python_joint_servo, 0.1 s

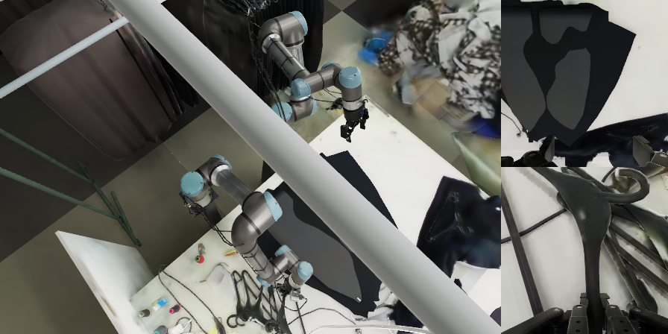R joints 90 -33 91 -157 -116 -132, 696 -289 36, 13 -45 -88, -78 -59 19, 16. L joints 73 -125 111 -103 -81 -15, 379 365 617, 48 2 -88, 0 100 2, 88. Camera 495 -356 1743, -26 23 -94, 67 75 0
right.servo_j([1.571, -0.569, 1.596, -2.742, -2.033, -2.297])
right.gripper.move(0.016)
left.servo_j([1.270, -2.187, 1.943, -1.798, -1.412, -0.260])
left.gripper.move(0.088)

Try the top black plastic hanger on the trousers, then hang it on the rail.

right.servo_j([1.599, -0.634, 1.628, -2.783, -2.005, -2.465])
right.gripper.move(0.000)
